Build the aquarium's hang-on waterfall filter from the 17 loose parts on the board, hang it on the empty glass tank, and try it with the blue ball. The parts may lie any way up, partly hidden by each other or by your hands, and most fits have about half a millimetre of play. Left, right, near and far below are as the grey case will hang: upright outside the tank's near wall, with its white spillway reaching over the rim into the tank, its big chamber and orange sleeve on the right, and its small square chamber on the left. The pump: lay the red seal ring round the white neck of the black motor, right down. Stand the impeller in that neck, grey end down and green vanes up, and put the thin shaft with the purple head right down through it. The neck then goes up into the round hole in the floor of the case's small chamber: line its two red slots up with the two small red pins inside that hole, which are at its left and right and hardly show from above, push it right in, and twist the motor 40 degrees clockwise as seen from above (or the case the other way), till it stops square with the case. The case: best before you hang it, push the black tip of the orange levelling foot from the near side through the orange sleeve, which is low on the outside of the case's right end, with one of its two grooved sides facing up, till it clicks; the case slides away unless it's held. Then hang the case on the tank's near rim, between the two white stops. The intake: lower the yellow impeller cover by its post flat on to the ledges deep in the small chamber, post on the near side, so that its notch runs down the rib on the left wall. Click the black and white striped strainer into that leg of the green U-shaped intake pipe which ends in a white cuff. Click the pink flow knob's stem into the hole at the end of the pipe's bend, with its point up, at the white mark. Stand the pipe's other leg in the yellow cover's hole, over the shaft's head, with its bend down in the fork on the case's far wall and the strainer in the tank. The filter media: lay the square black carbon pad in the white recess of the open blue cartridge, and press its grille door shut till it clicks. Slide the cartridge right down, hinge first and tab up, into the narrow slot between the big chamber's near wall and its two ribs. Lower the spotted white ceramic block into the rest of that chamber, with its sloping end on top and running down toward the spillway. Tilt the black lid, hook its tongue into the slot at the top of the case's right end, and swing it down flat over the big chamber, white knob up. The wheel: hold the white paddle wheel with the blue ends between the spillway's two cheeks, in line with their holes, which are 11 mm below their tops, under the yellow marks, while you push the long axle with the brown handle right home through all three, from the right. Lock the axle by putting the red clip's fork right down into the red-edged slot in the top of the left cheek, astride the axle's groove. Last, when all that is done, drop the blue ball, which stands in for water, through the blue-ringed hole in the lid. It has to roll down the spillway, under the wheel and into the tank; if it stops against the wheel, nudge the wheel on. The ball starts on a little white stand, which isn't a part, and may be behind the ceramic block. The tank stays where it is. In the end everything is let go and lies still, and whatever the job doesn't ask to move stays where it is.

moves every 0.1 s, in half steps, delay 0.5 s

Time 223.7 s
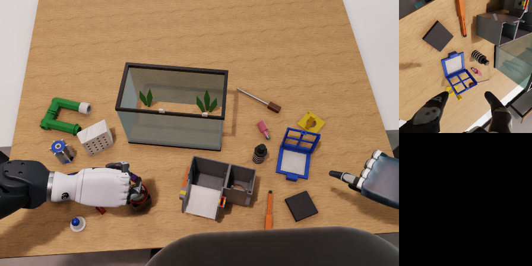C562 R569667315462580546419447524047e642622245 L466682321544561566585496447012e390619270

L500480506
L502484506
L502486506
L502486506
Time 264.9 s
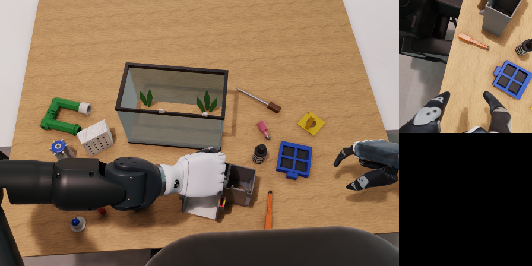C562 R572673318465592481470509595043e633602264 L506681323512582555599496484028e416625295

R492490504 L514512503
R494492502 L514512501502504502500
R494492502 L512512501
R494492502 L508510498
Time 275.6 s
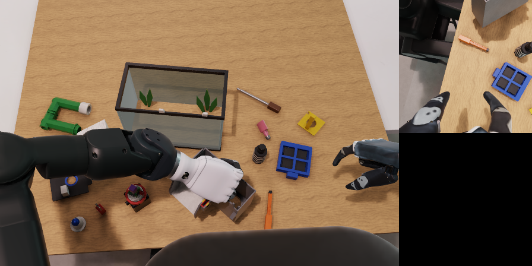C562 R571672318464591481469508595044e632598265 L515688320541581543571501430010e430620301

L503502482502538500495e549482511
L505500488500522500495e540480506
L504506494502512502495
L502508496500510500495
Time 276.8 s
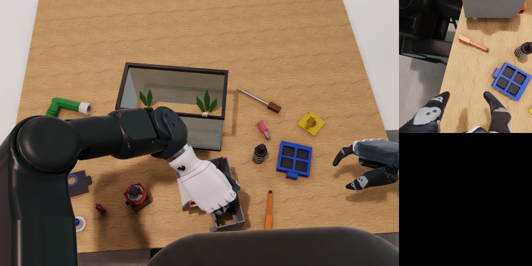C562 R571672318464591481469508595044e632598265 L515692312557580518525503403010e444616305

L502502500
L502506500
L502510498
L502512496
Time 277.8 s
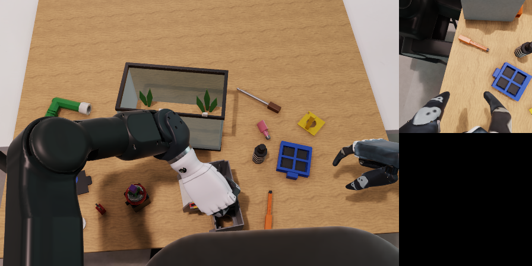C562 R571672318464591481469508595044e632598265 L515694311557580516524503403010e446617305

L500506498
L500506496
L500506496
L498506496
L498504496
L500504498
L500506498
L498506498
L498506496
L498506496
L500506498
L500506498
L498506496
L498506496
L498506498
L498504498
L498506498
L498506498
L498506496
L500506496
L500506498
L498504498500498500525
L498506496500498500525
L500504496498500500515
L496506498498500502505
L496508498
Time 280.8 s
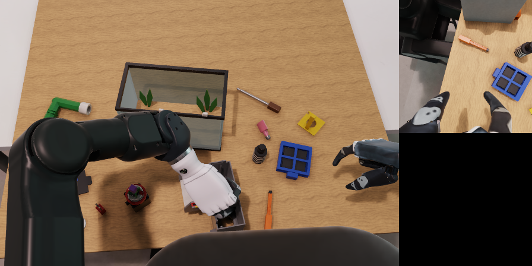C562 R571672318464591481469508595045e632598265 L516695311558580517524503403024e447618305

L496508496
L496506496
L496506496
L496508498
L496508498
L496508496
L496508496
L496506496
L496506496
L496508496
L496508496
L496508496
L496506498
L496506498
L498506496
L498506496
L498506496
L496506498
L498504498
L498504498
L498504498
L498504498
L498504498
R470504496506492500500 L484480495
R440506494510482501500 L470458492498496502500
R421510487510476499500 L464440496
R446510491506484498500 L476456503
R457510489506482500500 L462470504500488498506
R460508494510480501500 L442474498496480496506
R454508491510478501500e476494535 L424474499496474496505
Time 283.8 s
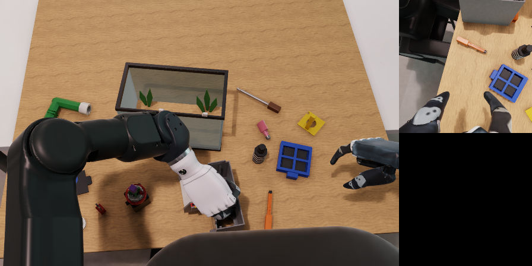C562 R568672319463591483467504594045e631598266 L515693310558580515524502403025e445617305

R465506490506484500500e478490529 L444482505498480498500
R466504494508482500500 L446482501498480498506
R462500500514478503500 L438478498496474496506
R464506494512476501500 L428474498496472494505
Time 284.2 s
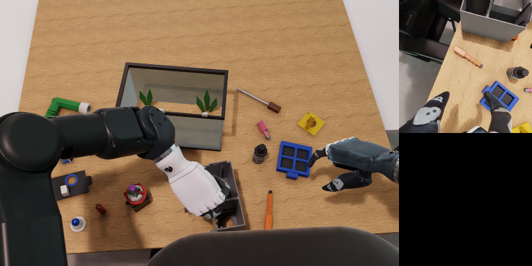C562 R558673318466593485456498590045e628599272 L508686309558580517528500404026e438610303

R466510492512476501500 L424476501496470494506
R468508496514476501500 L424478497494468494506
R472508496510478501500 L432480498494470496505
R472510496512476501496 L432480498494470496507
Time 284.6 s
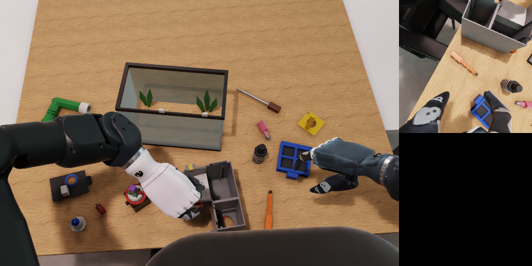C562 R552674317468594488445492583045e624599277 L497683308556580522541497409029e424607297

R472510496516474501500 L428478496494466496506
R476510493510480501500 L440484498494472496500
R476510493510478501500 L438482498494470496506
R472508494516470501500 L434478496494466496506
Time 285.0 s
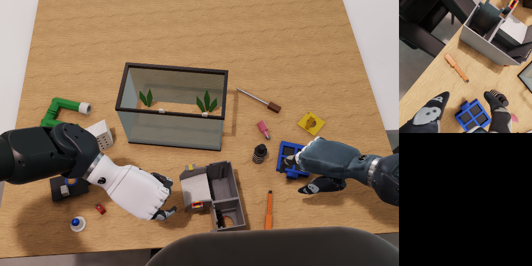C562 R545674316469595492430483570045e622600281 L481678307554579531559491420032e408604286

R480508497510480501500 L448484497496474498505
R480508497510480503500 L448484497496472496506
R478508497516470501500 L442480494494466494506
R476512495518468501500 L434478494492460494507
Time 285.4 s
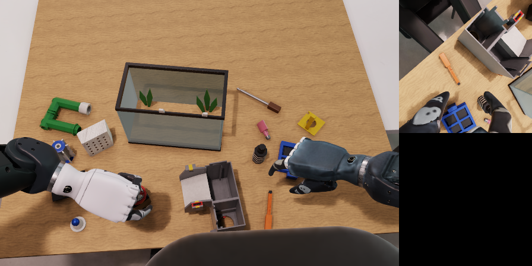C562 R541675316470595497421477557045e620601284 L471675306550578537572486432035e398602276

R474512494518468501500 L436480494492458494506
R474512492516466501500 L442482494492458494506
R476510495518466501500 L446484495492460494505
R478510497518468501494 L452484495492460494505
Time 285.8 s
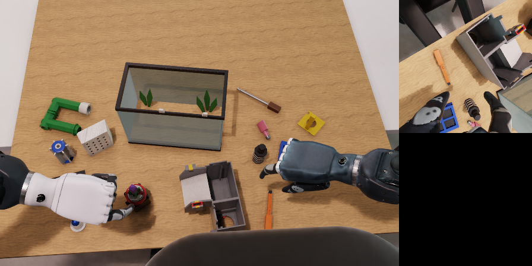C562 R537676316469595501413471540045e617603287 L461672305545578542583481447039e391601265

R478512495518468501494 L456484493492460494500
R478512495518466501500 L464486494494460494500
R480510495518466501500 L468488494494460494500
R480510495518468501500 L474488494492460494500
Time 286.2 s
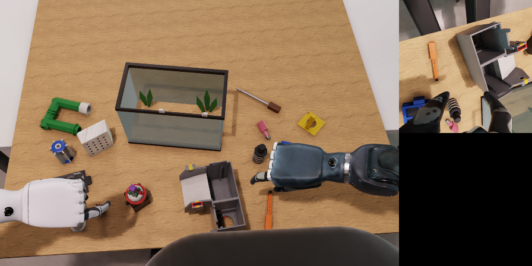C562 R533678315468594508407467513045e614605291 L449669304536579549593474474044e384600251

R480510495518468501500 L478490495492460494500
R482510495518466501500e460494526 L486490495494462492500
R482510495518466501500e456488525 L488492493493462492500
R480506497520466499495 L494496494496478496500
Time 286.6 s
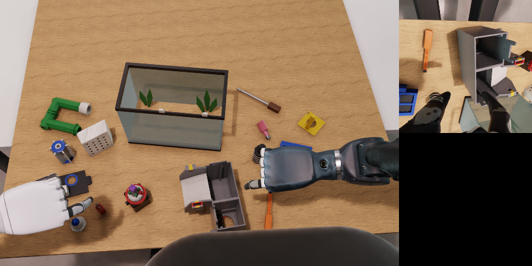C562 R529679315464592514407466486040e610607294 L442666304525581553595469502045e380600238

R476500501520466501495 L498496496500494498500
R480504499520466501500
R480504499520466501500e453486521
R480504497520466501500e449482521
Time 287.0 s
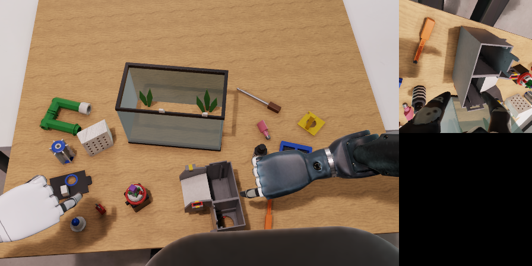C562 R527681313460590516414469460040e605607298 L437665303514583553589466530045e379601229

R476502501524464501500
R474500498522464501500
R480506497520466501500
R480506497520466501500
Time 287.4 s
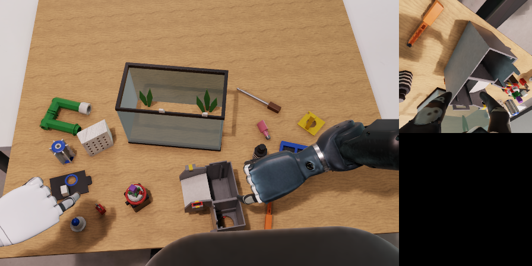C562 R524682313455587519426476437036e599607302 L437665302512584553587465535045e379601227

R482506495520466501500
R482506495520466501500
R482506495520466501500
R482506495520466501500
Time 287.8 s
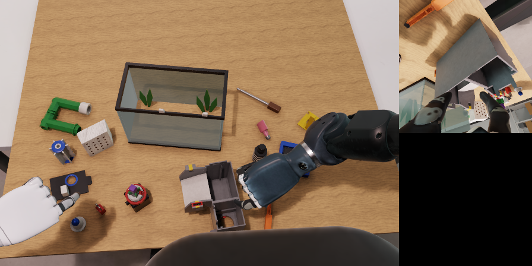C562 R521683313450584521444487418036e591605305 L437665302512584554587465535045e379601227

R480504495520466501500
R480504495520466501500
R480504495520466501500
R486500497510480501500
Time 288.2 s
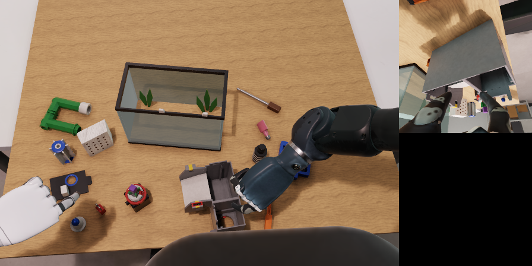C562 R519685312444580520466500406036e586605307 L437664302512584554586465536045e379601227

R490498497502492500500
R496500500
hold
hold
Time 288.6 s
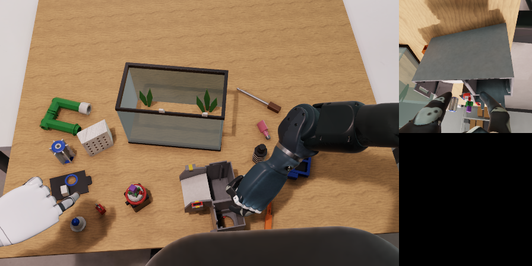C562 R516686312439577518489514402036e581604308 L437664302512584554586465536045e379601227

hold
hold
hold
hold
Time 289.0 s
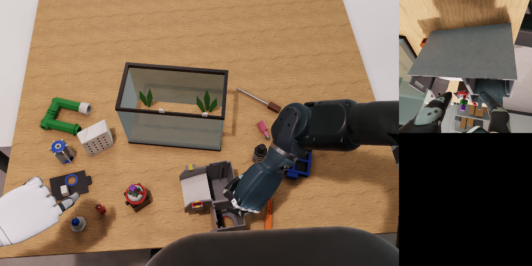C562 R515686312438577516495517402036e578604309 L437664302512584554586465536046e379601227

hold
R494512500500502502500
R490522499
R488526499500504500500
R490524497
R492518498
R494518500
R494518502
R494518500
R492516500
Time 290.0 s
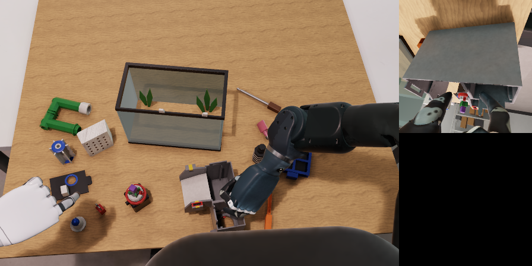C562 R513689312438576518494517402036e577606309 L437664302512584554586465536046e379601227

R494512500
R498506500
hold
hold
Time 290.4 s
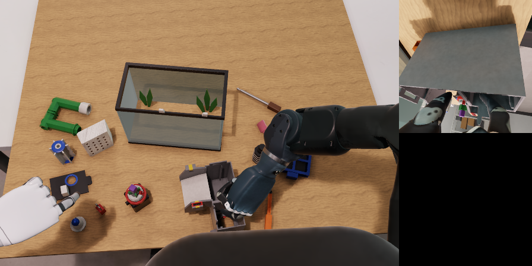C562 R512692312438576517493517402035e576608310 L437664302512584554586465536046e379601227

hold
R500502502500502500467
R500502500500500500467
hold
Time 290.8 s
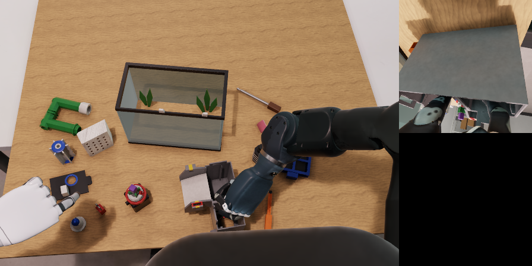C562 R511693312438576517494517402035e575610310 L437664302512584554586465536046e379601227

hold
hold
hold
hold
hold
